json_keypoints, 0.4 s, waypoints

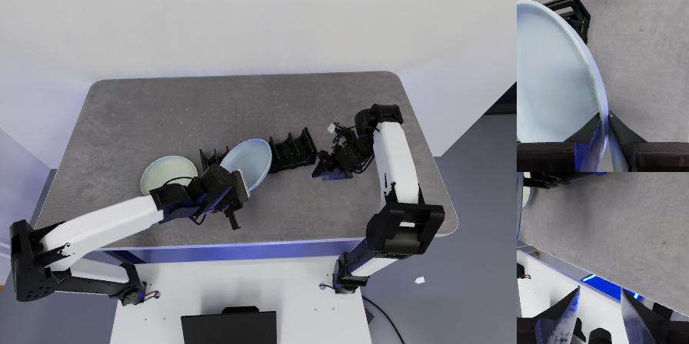R 248 -232 202, -5 58 -81, 6 -81 -58, 35. L 212 -16 187, 46 -50 -74, -89 -28 -36, 4. Camera -123 -50 870, 51 -2 -86, -5 -100 0
{"right": {"points": [253.9, -302.2, 299.4, 246.0, -210.0, 218.2, 249.5, -254.9, 185.8]}, "left": {"points": [156.9, 44.0, 275.2, 201.3, -19.2, 182.5, 222.8, -12.4, 191.4]}}

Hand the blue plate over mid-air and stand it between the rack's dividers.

{"right": {"points": [253.2, -304.0, 299.0, 244.6, -213.3, 216.0, 248.4, -259.0, 184.4]}, "left": {"points": [198.8, 59.8, 300.3, 248.3, -16.8, 221.7, 264.1, -4.4, 222.1]}}
